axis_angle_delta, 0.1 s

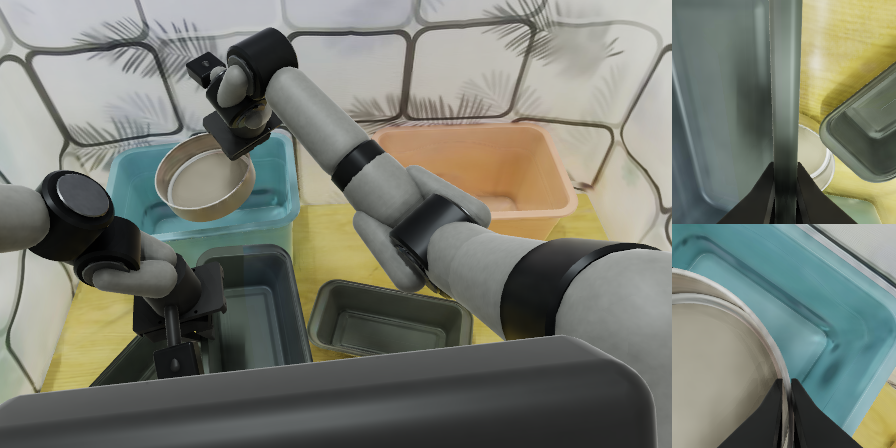R 588 95 264, 47 27 -84, 60 -80 7, 5. L 289 138 214, 1 -13 -99, -12 98 -13, 9. Camera -48 -10 790, 65 -4 -76, -10 -99 -3

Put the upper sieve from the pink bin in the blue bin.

right position: -0.4 0.3 -1.0; rotation: 0.36 0.49 -0.79 6.4; gripper: 0.0
left position: 0.0 0.0 0.0; rotation: -0.90 0.44 0.05 0.1; gripper: 0.0
